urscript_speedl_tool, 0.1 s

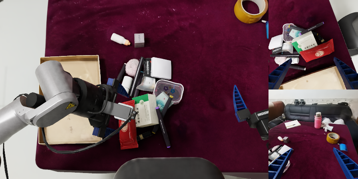R 335 905 224, -26 26 93, 96 1 27, 102. L -43 982 158, 49 87 -7, -26 8 -96, 102. Camera 1151, 0 97 23, 100 0 0

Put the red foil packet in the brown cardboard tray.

speedl(in_tool([0.000, 0.000, 0.000, 0.00, 0.00, 0.00]), a=5) # right
rq_move(0) # right
speedl(in_tool([0.075, 0.049, 0.134, -0.36, -0.38, 1.32]), a=5) # left
rq_move(0) # left
